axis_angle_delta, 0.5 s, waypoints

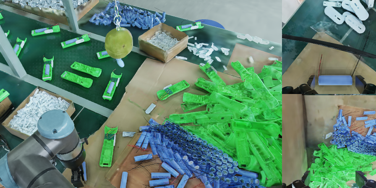R 369 -288 417, 48 -2 -88, -2 100 -3, 87. L 314 296 24, 0 0 -100, 78 63 0, 79. Camera 160 -10 773, 57 28 -77, 45 -89 0

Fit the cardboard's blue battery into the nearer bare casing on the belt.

right gripper: 8.7
left position: 0.0 0.0 -0.1; rotation: 0.13 0.99 -0.02 0.2; gripper: 3.9
